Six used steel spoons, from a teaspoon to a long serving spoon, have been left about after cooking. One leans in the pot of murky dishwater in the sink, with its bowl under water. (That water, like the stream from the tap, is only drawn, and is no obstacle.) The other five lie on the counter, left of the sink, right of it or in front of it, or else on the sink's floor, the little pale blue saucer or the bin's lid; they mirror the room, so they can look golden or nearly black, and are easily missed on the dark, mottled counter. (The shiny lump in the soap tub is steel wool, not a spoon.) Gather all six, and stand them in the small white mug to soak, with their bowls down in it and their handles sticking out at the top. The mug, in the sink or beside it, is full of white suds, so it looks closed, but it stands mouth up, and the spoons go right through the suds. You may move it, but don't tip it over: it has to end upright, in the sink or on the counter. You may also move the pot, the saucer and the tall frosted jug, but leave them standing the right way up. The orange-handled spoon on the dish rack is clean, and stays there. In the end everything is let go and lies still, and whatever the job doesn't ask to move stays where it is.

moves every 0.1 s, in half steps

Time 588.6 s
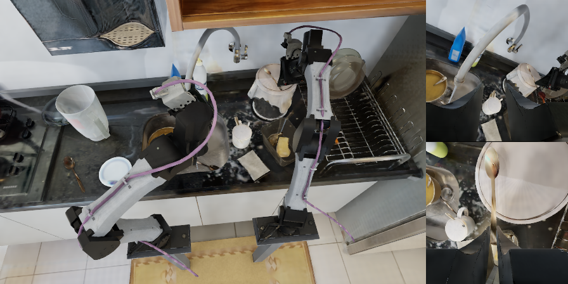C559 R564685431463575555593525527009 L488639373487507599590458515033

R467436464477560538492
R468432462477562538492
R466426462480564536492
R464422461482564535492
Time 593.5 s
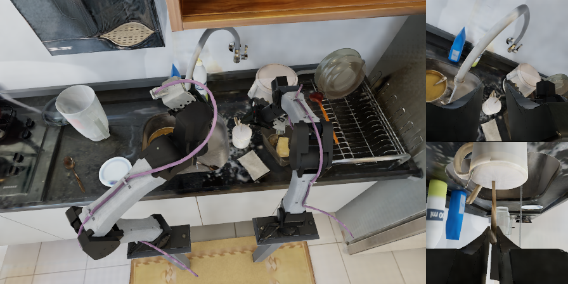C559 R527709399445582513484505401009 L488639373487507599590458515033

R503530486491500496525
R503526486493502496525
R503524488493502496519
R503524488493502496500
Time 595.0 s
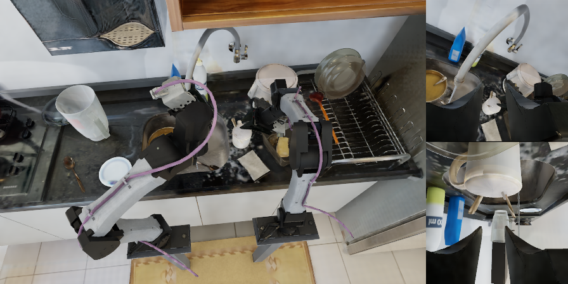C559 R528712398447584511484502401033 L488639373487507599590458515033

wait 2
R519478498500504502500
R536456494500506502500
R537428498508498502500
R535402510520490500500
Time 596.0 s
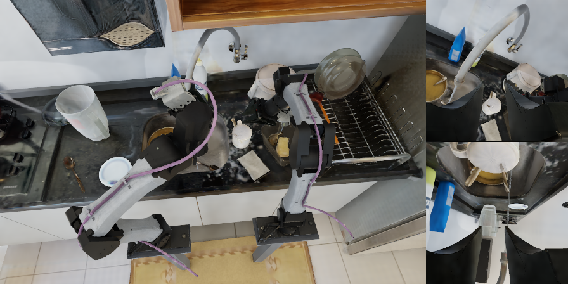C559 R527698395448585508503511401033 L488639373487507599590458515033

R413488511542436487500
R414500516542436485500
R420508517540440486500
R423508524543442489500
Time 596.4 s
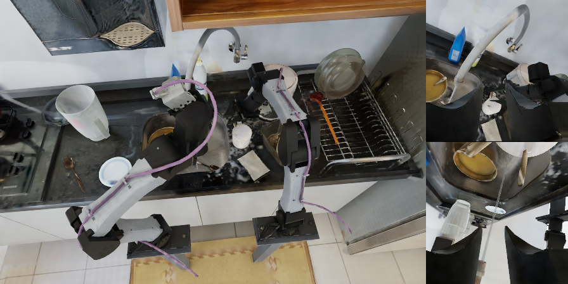C559 R512701396451587504537525411033 L488639373487507599590458515033

R424514528545442490500
R422520530545440490500
R419530531545438492500
R419536533547438492500
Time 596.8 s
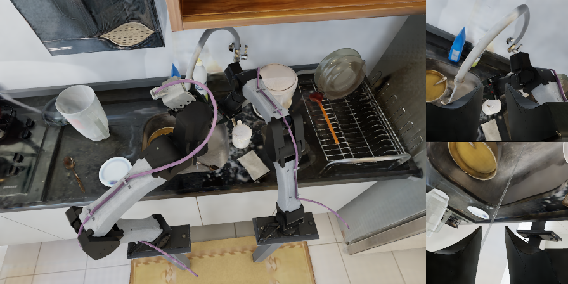C559 R500706398453588506561537430033 L488639373487507599590458515033

R423542532546436494500
R425544532548436494500
R431554532548434494500
R438564531546432494500
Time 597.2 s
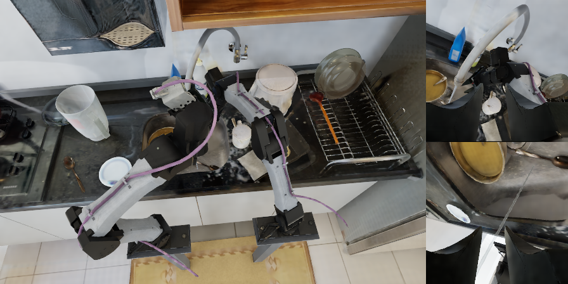C559 R485718402452588507582547467033 L488639373487507599590458515033

R453578528544430494500
R465588529544430496500
R482592527543430493500
R493594523541430493500
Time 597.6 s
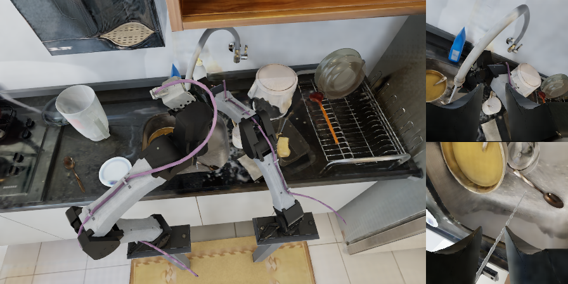C559 R479734406452588507588547505033 L488639373487507599590458515033

R501598515539432490500
R505604507538430488500
R506608493535430483500
R504610484537428482500
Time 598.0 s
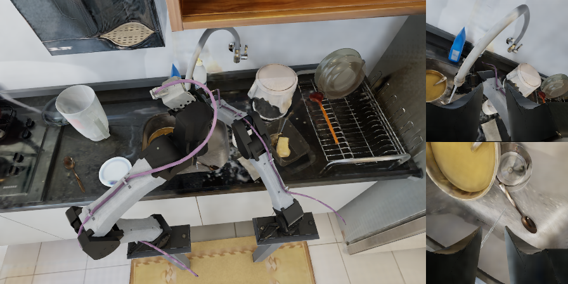C559 R478751408454589507582539542033 L488639373487507599590458515033

R501602476537430480500
R501592469540430478500
R504584466540430478500
R506578462540432476500
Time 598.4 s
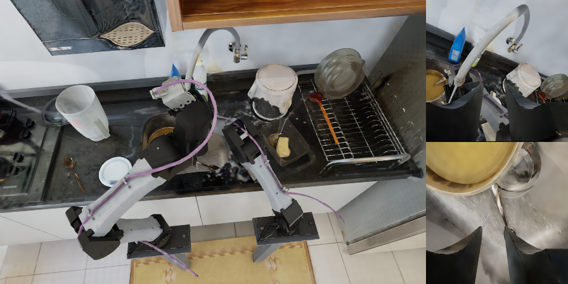C559 R477766401460591509563521575033 L488639373487507599590458515033

R517578471537440482500
R524576483534448485500
R523572499523466491500
R514572509512482494500
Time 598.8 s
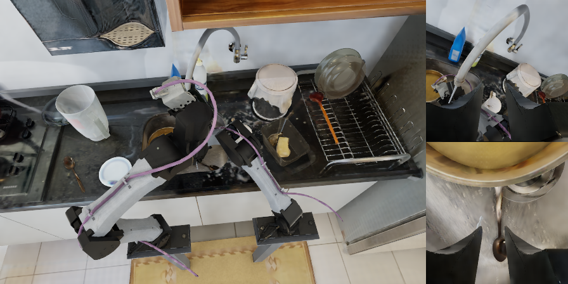C559 R478777397463592512544506589033 L488639373487507599590458515033

R510552510507492497500
R506528508
R501502515
R496494516
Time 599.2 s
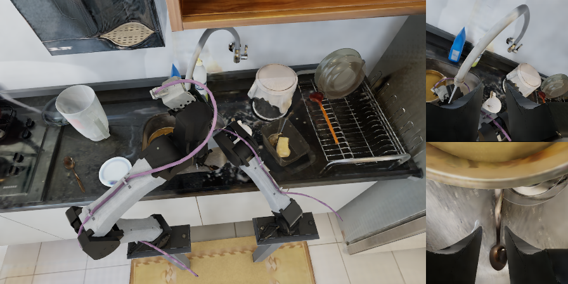C559 R479784396465593512541504591033 L488639373487507599590458515033

R497494514
R497494514
R499496512
R502496509
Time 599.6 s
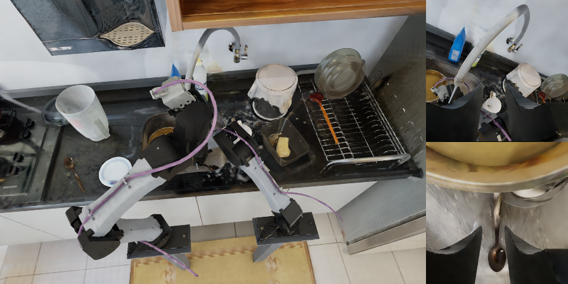C559 R478784397464592513541503591033 L488639373487507599590458515033

R502496509
R503498507
R501496504
hold
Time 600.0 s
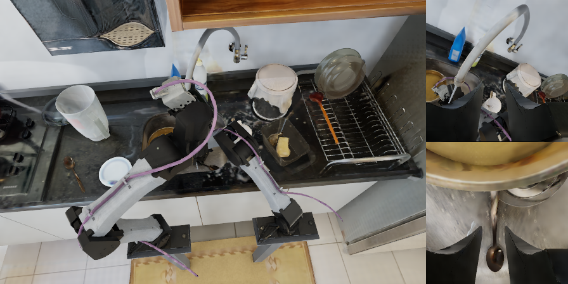C559 R479784398464592513541503591033 L488639373487507599590458515033

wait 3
R497472497500498500493
R495444495500496498493
R505396507499506504500
R504346528501516513500
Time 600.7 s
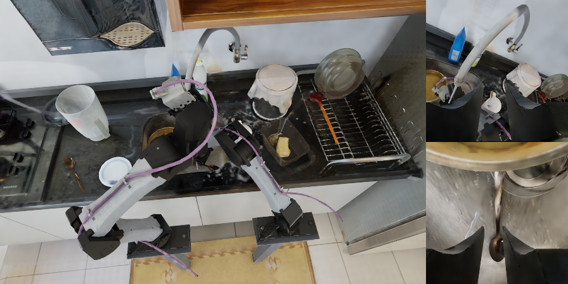C559 R481779396467594510542505591027 L488639373487507599590458515033

R518314555499538524500
R534310569495554532500
R535318555491566531500
R525320536488572528500
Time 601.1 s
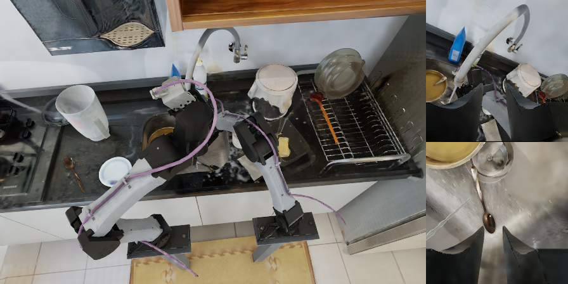C559 R491752406462591518564511576027 L488639373487507599590458515033

R509322525493574523500
R499318524498576518500
R517334524502580511500
R536352522503582505500
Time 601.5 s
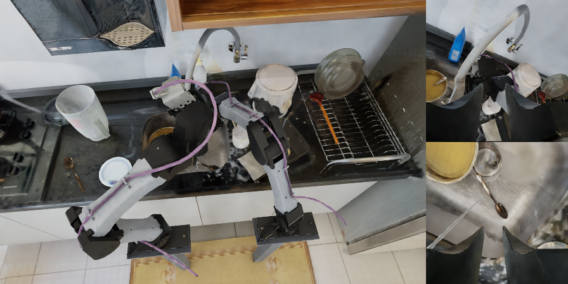C559 R493732407465590525584518552027 L488639373487507599590458515033

R558376517502584500500
R570388516502586498500
R577396511505588497500
R578398509507588497500
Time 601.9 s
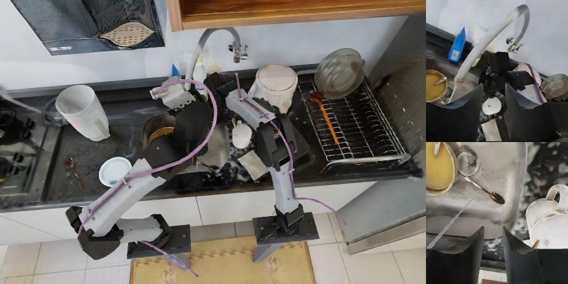C559 R506717405485594531599513509027 L488639373487507599590458515033

R576404507509586496500
R577410505509586496500
R578424499510584494500
R579436493510584492500
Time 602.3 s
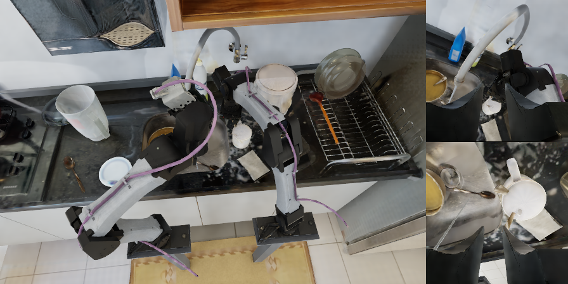C559 R517710402503595531596506474027 L488639373487507599590458515033

R574454490510582492500
R570468489512578490500
R553508493512562492500
R541548491510548494500
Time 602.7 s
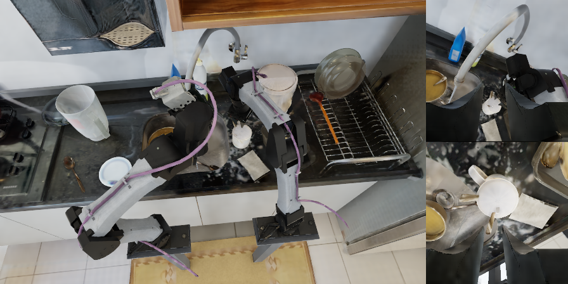C559 R528709398520594527579500439027 L488639373487507599590458515033

R524562495507528495500
R511558496505514497500
R506524499505506497500
R507502497505504497500
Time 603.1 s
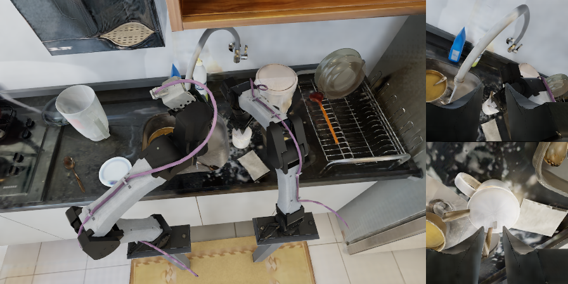C559 R529719398523594525575500434027 L488639373487507599590458515033

R506490499505504497500
R506490499505504497500
R506490499505504497500
R506490499
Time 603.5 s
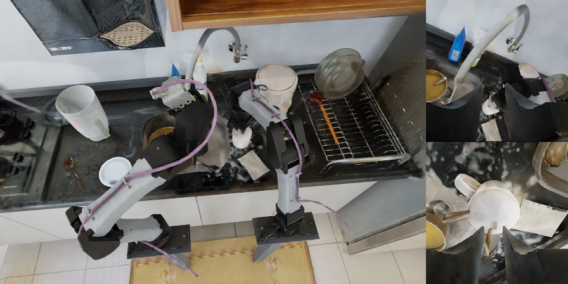C559 R529720398523594526574500433027 L488639373487507599590458515033

R504490499
R502490498
R500490498
R500494498
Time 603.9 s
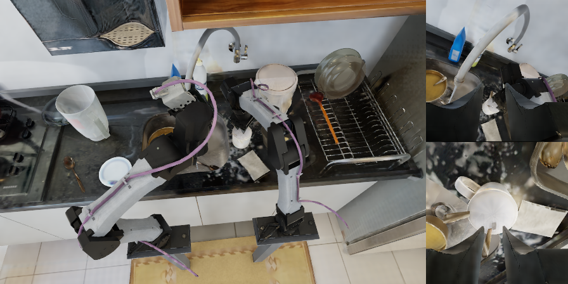C559 R530718398524593527573501432027 L488639373487507599590458515033

hold
hold
hold
R497510495498496502500
R494518492498492502500
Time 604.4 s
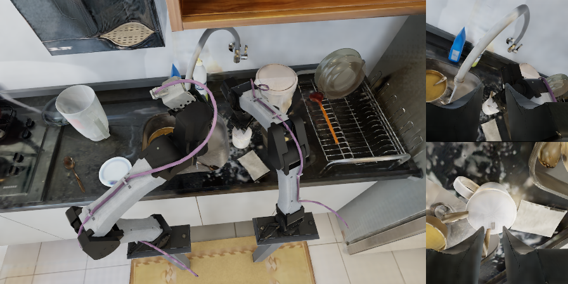C559 R530719397525593527573500432027 L488639373487507599590458515033

R493526494500492502500
R493526496500492502500
R493522496500494502500
R492520498
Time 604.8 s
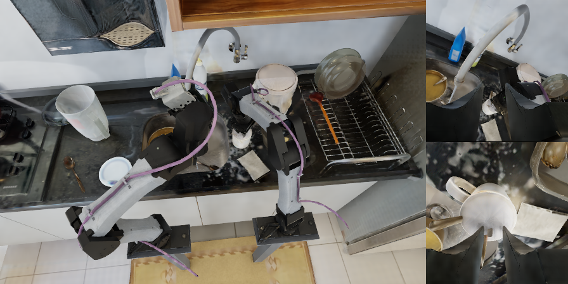C559 R531724397525593527574500433027 L488639373487507599590458515033

R490514500
R490510500
R489506502
R489504502
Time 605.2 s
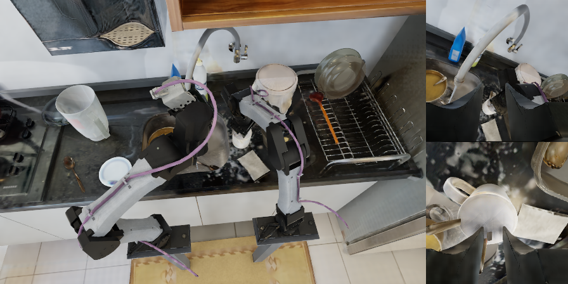C559 R531725397525593527574500433027 L488639373487507599590458515033

R489504502
R489502502
R490502500500494502474
R490502500500494502474
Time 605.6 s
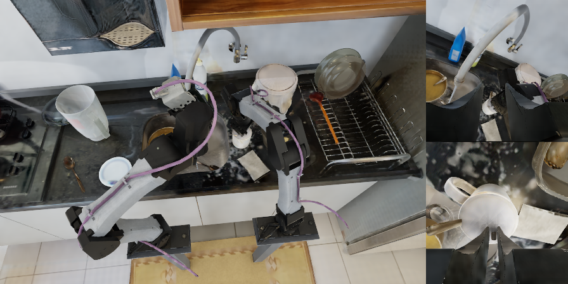C559 R531725397524593528574500433011 L488639373487507599590458515033

R492502500500496502490
R498504500498498500494
R498504500498498500494
R498504500498500500494
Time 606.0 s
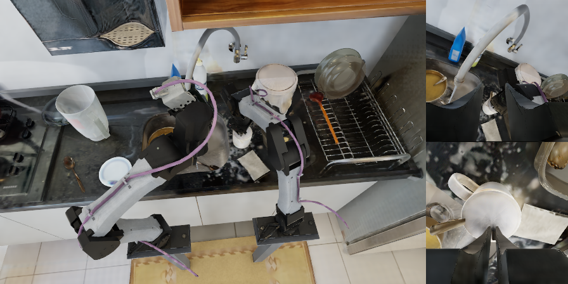C559 R530725397524593528575501434007 L488639373487507599590458515033

R498504500
R498504500
R498504500
R498504500
R498504500
R498504500
R498504500
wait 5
R495482497
R492460490
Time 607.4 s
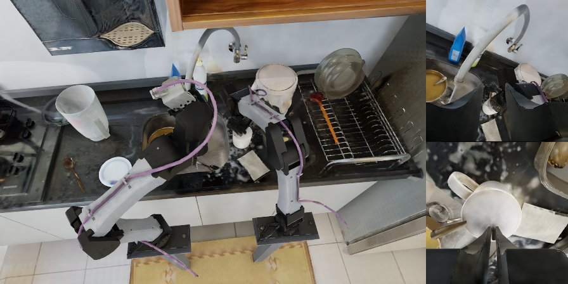C559 R530725397524593527575500434007 L488639373487507599590458515033

R486438489
R483424492507500504494
R485416495509500506494
R485410495509502504494
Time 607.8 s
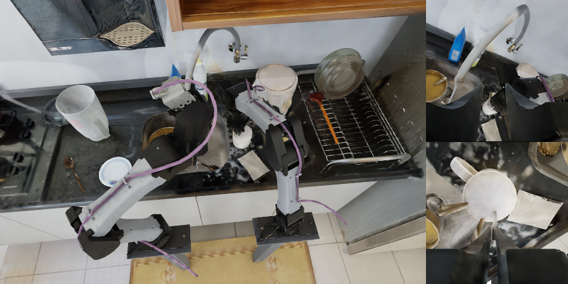C559 R527716393525594523576496435007 L488639373487507599590458515033

R481402494511502505494
R472402496513502505494
R487396493513504505494
R506392493515506505494
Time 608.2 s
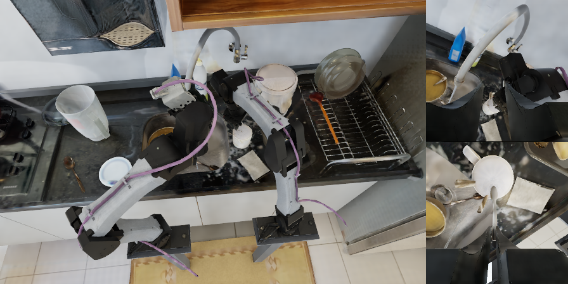C559 R523701390523594525577498436007 L488639373487507599590458515033

R556404498517514506494
R598412500519520508494
R640422497520528511494
R663432485519530508494
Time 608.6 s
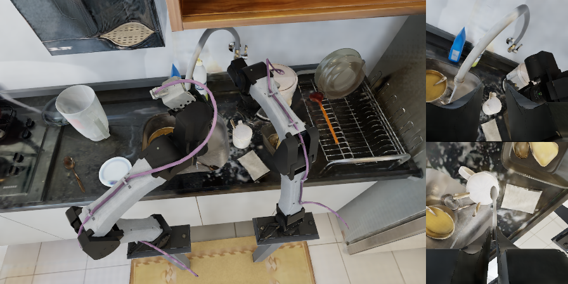C559 R534691390523593527570504428007 L488639373487507599590458515033

R667452478515528507494
R663468477513526507494
R664478473511526505494
R661480468513524505494
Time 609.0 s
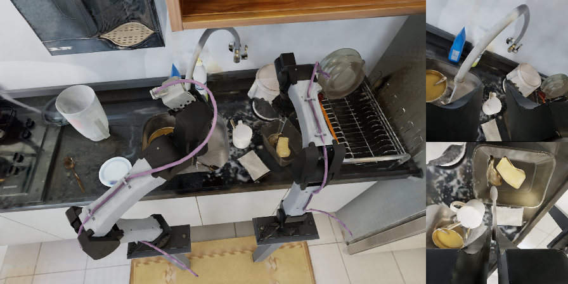C559 R565686388525592529550513415007 L488639373487507599590458515033

R658480464515524505494
R656482461516524504494
R644488463516520504494
R629492463516518504494
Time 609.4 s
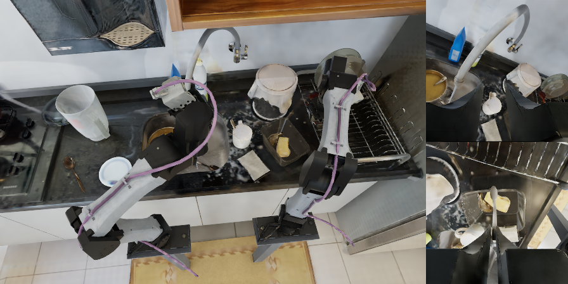C559 R592685385528591531532522408007 L488639373487507599590458515033

R596492466514510503494
R570490473512506501494
R533488481510500500494
R512488484507498497494
